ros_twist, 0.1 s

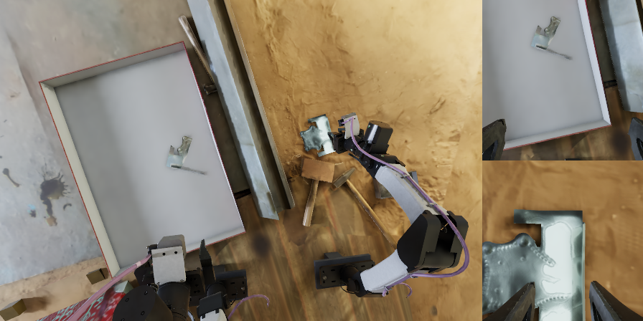R 499 -264 53, 45 17 -87, 24 -97 -7, 39. L 269 276 412, 44 -2 -90, 2 -100 3, 90. Camera 475 166 904, -6 -7 -100, -9 -99 8

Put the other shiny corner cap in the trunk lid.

right_twist: {linear: {x: 0.001, y: -0.026, z: -0.029}, angular: {x: -0.01, y: 0.02, z: -0.07}}
right_gripper: {position: 0.040}
left_twist: {linear: {x: 0.000, y: 0.000, z: 0.000}, angular: {x: 0.00, y: 0.00, z: 0.00}}
left_gripper: {position: 0.090}
